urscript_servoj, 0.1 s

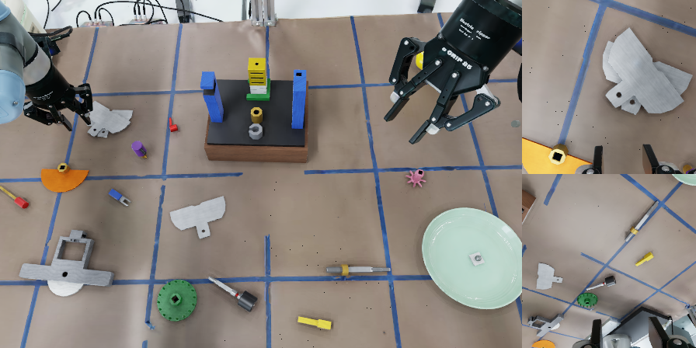R joints 82 -84 81 -63 -69 40, 455 -202 351, -35 42 -84, -80 -60 2, 43. L joints -74 -116 -94 -59 90 -4, 644 409 102, 1 0 -100, 34 -94 0, 37. Camera 177 -28 802, 42 4 -91, -1 -100 -5
servoj([1.4325, -1.4606, 1.4223, -1.1009, -1.1958, 0.7016]) # right
rq_move(132) # right
servoj([-1.2990, -2.0319, -1.6359, -1.0287, 1.5631, -0.0719]) # left
rq_move(148) # left

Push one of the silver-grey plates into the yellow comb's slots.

rq_move(131) # right
servoj([-1.3286, -2.0739, -1.5978, -1.0223, 1.5653, -0.2857]) # left
rq_move(149) # left
